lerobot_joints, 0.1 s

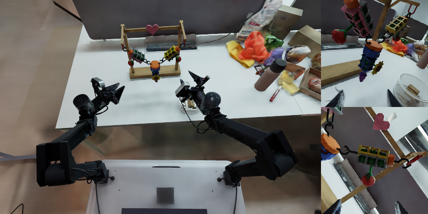R joints 28 82 38 50 2 -53, 402 -93 253, 89 45 7, 23 -58 78, 54. L joints 7 76 29 48 48 -21, 370 218 222, 75 -66 0, -61 -70 37, 42. Camera -95 13 865, 48 2 -87, 1 -100 -1
{"right_j1.pos": 27.6, "right_j2.pos": 82.3, "right_j3.pos": 38.4, "right_j4.pos": 49.8, "right_j5.pos": 2.5, "right_j6.pos": -52.5, "right_grip.pos": 62, "left_j1.pos": 6.7, "left_j2.pos": 76.3, "left_j3.pos": 29.2, "left_j4.pos": 48.4, "left_j5.pos": 48.4, "left_j6.pos": -21.1, "left_grip.pos": 48}

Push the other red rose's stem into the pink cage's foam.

{"right_j1.pos": 25.5, "right_j2.pos": 79.5, "right_j3.pos": 36.9, "right_j4.pos": 45.9, "right_j5.pos": 0.4, "right_j6.pos": -52.1, "right_grip.pos": 63, "left_j1.pos": 6.7, "left_j2.pos": 76.3, "left_j3.pos": 29.2, "left_j4.pos": 48.4, "left_j5.pos": 48.4, "left_j6.pos": -21.1, "left_grip.pos": 48}
